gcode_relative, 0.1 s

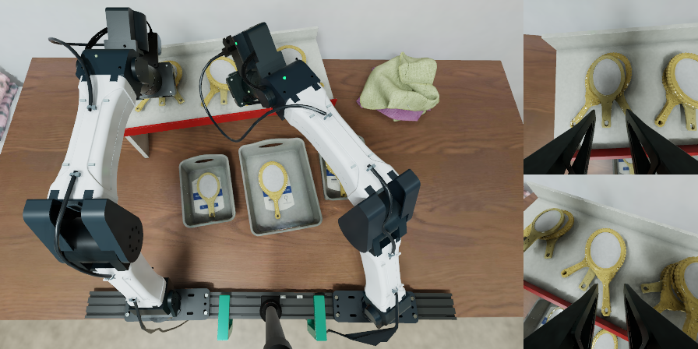R 496 77 228, 59 35 -73, 52 -85 1, 35. L 486 269 227, 52 7 -85, 12 -99 -1, 42. Camera 65 34 792, 34 -1 -94, 1 -100 1

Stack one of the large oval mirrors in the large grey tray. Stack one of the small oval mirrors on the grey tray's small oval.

T1 G91 G1 X0.0 Y0.0 Z0.0 A0.2 B0.1 C0.1 S34.0
T2 G91 G1 X0.0 Y0.0 Z0.0 A0.0 B0.0 C0.0 S41.3
